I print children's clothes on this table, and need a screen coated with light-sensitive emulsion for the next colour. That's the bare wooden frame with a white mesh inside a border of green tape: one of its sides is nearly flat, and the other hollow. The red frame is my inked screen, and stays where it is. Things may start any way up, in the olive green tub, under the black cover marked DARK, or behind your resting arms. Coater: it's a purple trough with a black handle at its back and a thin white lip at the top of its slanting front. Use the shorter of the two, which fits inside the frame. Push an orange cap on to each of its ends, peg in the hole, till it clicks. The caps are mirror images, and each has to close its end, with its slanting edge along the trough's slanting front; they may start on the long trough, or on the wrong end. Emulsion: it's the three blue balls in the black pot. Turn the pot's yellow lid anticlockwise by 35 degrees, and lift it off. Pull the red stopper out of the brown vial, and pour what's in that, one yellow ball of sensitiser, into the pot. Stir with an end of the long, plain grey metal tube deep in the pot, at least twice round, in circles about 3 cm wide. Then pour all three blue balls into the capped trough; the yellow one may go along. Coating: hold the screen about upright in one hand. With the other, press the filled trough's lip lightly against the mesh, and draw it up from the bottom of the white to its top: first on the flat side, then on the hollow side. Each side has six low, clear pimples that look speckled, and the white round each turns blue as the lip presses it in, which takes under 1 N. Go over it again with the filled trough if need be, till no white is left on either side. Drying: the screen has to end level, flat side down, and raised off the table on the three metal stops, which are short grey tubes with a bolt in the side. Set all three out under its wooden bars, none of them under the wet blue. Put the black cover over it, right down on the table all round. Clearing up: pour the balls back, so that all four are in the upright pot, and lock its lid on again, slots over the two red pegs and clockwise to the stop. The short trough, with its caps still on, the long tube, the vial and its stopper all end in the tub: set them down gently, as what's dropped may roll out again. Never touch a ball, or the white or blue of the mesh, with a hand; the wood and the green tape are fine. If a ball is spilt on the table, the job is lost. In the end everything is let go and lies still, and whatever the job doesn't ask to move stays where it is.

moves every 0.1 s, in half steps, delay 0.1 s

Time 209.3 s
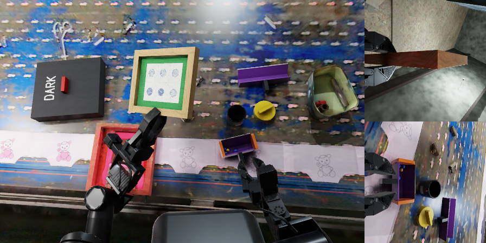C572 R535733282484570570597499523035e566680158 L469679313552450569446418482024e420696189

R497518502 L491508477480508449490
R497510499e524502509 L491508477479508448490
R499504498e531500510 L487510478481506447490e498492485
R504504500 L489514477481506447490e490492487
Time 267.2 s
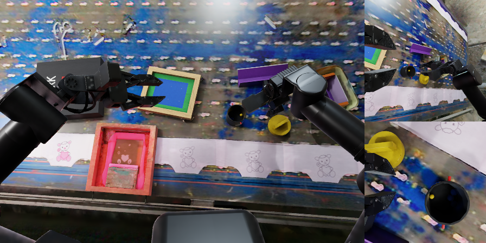C572 R560750334501600500455500589034e597656262 L470677327576561522517515403039e371642244

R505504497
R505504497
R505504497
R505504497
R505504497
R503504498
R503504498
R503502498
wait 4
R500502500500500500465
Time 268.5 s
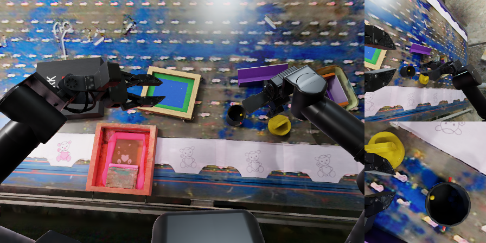C572 R561751334501600500455501590034e597656262 L470677327576561522517515403039e371642244

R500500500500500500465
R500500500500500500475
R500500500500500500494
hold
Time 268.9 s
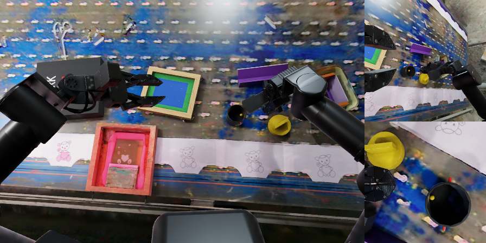C572 R561751334501600500456501590000e597656262 L470677327576561522517515403039e371642244

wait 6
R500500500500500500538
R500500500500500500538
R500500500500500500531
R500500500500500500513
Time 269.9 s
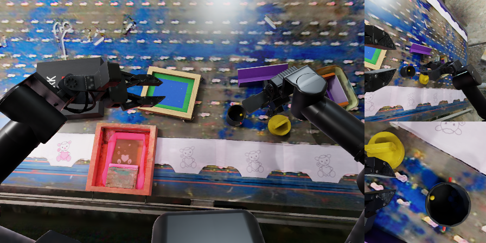C572 R561751334501600500456501590029e597656262 L470677327576561522517515403039e371642244

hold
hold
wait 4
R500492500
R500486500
